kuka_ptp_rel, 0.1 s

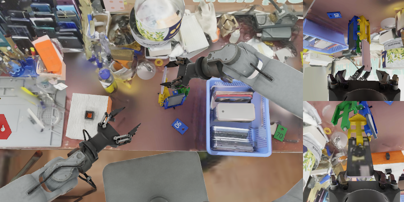R joints 24 27 -67 102 -118 34 30, 504 -93 250, 25 61 -75, -93 38 0, 67. L joints -15 -13 86 -131 122 5 6, 373 44 279, 52 -77 -38, 83 56 0, 76. Camera 177 11 1228, 24 -4 -97, -18 -98 0

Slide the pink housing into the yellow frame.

R: PTP_REL {A1 -0.13, A2 -0.28, A3 0.11, A4 0.29, A5 0.70, A6 0.19, A7 -0.72}
R: GRIP(56.6)
L: GRIP(76.4)
